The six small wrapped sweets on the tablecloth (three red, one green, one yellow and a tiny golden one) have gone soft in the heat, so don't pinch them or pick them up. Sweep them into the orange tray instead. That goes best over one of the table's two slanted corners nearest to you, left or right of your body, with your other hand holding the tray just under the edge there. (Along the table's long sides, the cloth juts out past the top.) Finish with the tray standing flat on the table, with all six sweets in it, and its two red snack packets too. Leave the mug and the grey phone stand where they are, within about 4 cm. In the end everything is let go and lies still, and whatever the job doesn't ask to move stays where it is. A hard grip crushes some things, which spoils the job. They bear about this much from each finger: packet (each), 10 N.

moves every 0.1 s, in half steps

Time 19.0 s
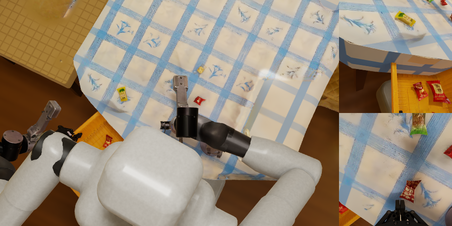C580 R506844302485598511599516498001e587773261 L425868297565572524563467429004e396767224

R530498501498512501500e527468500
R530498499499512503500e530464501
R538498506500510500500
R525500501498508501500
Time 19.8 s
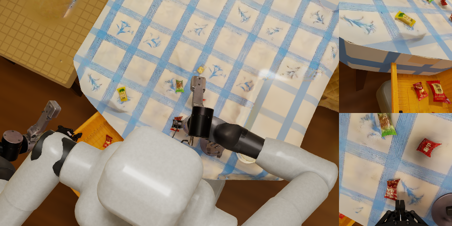C580 R515844301485598511597517485001e594767259 L425868297565572524563467429004e396767224

R517498503500504500500
R513498500501506502500
R506498499
hold
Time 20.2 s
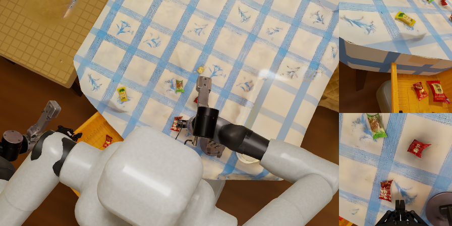C580 R517844301485598512597517482001e596766258 L425868297565572524563467429004e396767224

hold
hold
hold
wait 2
R500512504493500495500
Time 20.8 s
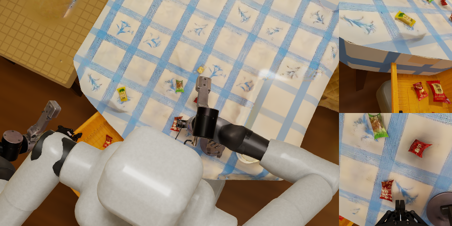C580 R517844301485598511597517482001e595766258 L425868297565572524563467429004e396767224

R498524510488500488500
R498538510493500490500
R498548505
R498540496
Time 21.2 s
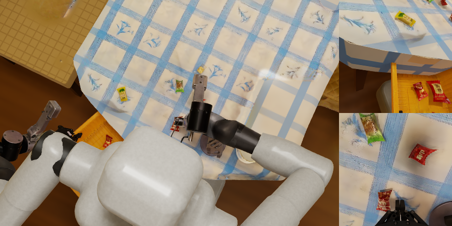C580 R517851303490599508598512481001e591768262 L425868297565572524563467429004e396767224

R494522496
R481510502
R470504506499500503500
R455502508501492502500
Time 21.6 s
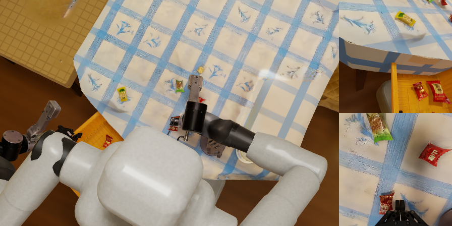C580 R512853304489599507598512482001e587770264 L425868297565572524563467429004e396767224

R443500512503484501500
R438500510504474503500
R440500509505468502500
R444500507507468501500
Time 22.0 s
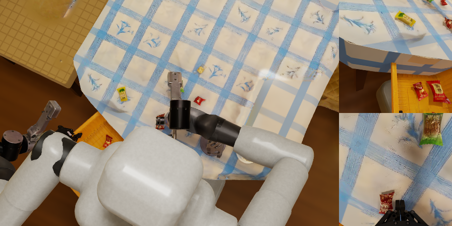C580 R500853306485599508599515501001e580771270 L425868297565572524563467429004e396767224

R440500505507468501500
R442502499507468501500
R441500497507466501500
R443500492506466499500
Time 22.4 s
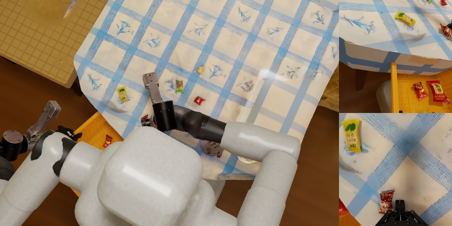C580 R487852306482598509596515525001e572771274 L425868297565572524563467429004e396767224

R445500491506468499500
R444502485505480502500e461516506
R444502480504492503500e460524499
R438502472500498504500
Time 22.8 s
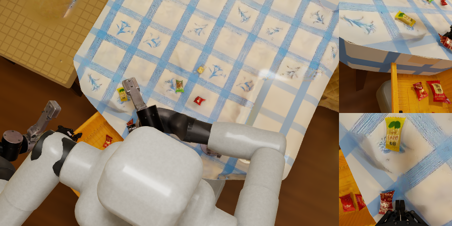C580 R476852303479597511592516537001e564773276 L425868297565572524563467429004e396767224

R439500474503498505500
R441500475503498507500
R441502475503500507500
R452498479
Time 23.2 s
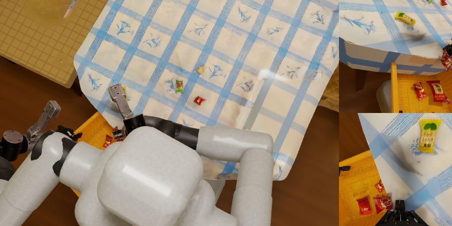C580 R464852298474596513591519537001e558777276 L425868297565572524563467429004e396767224

R462494481502498504500
R483472493504500509500e510510489
R502452499507500514500e538506486
R521458507503496505500
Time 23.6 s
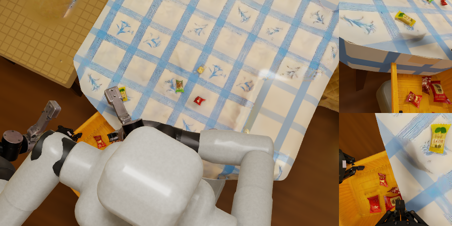C580 R461846297468593515589524539001e559777275 L425868297565572524563467429004e396767224

R532474516499492494500
R546484527501488488500
R558488532503484488500
R564494536501484488500
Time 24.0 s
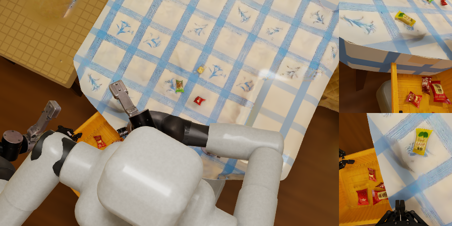C580 R471843301473595513586518548001e565772277 L425868297565572524563467429004e396767224

R564496536501484488500
R569500538502484490500
R569500538503482492500
R567502538505484491500
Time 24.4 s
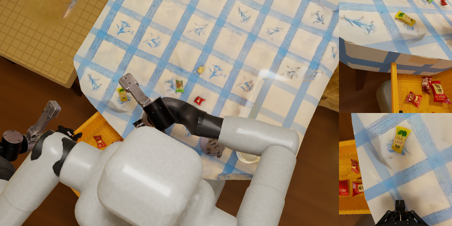C580 R483843308477597510580513559001e572766278 L425868297565572524563467429004e396767224

R567502537505484491500
R568502536503484492500
R568502534503486492500
R568500534503484492500
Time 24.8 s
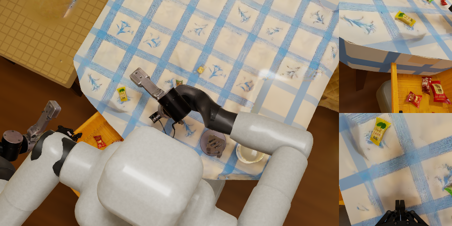C580 R496843314480598510572507569001e578760277 L425868297565572524563467429004e396767224

R568500536503484492500e527442509
R567500537503486492500e522432514
R575500539506484488500
R576502537504482489500
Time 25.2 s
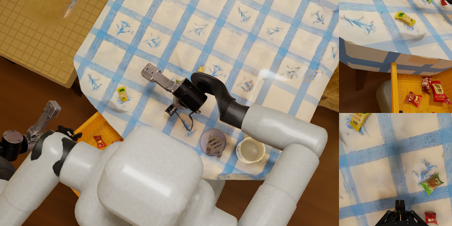C580 R508843321484598510563503578001e582750278 L425868297565572524563467429004e396767224

R569502533503484492500e511436508
R568500534503486492500e505430511
R569498538504486489500
R545498525504492494500
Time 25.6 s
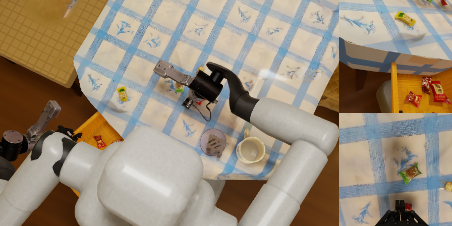C580 R520843326487599510554499584001e584740280 L425868297565572524563467429004e396767224

R536500520502492495500
R536502516502490495500e495468504
R536500520502492495500
R530498517502494495500
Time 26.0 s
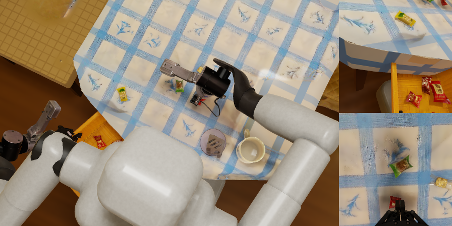C580 R526843329488599510549497587001e583735280 L425868297565572524563467429004e396767224

R522498514
R516500510501498497500
R518500509501496497500
R518500509
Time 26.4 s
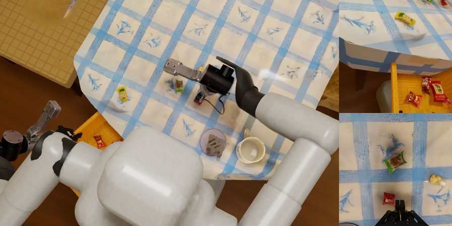C580 R528843331489599510546496589001e583733280 L425868297565572524563467429004e396767224

R518500509501496497500
R519500511
R516500510
R510500506
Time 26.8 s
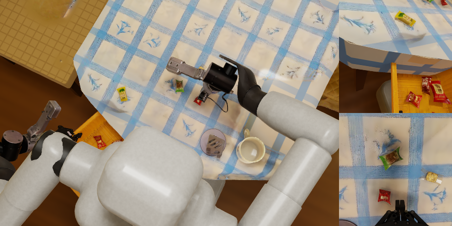C580 R531843332490599510545496589001e583732280 L425868297565572524563467429004e396767224

R506500504
R504498503
R504498503
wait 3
R502512499
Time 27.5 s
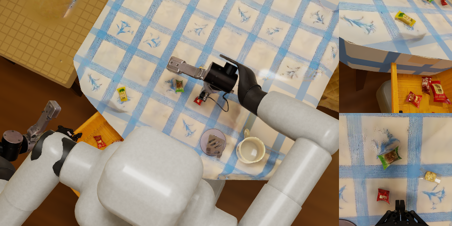C580 R532843332490599510545495589001e583732280 L425868297565572524563467429004e396767224

R504524498
R501542497
R497550499
R495538494
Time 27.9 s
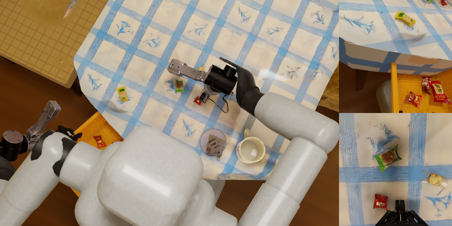C580 R532851332491599510545495589001e582737281 L425868297565572524563467429004e396767224

R494522492
R489510481498498501500e508520494
R483504470e513518489
R474502455495508504500
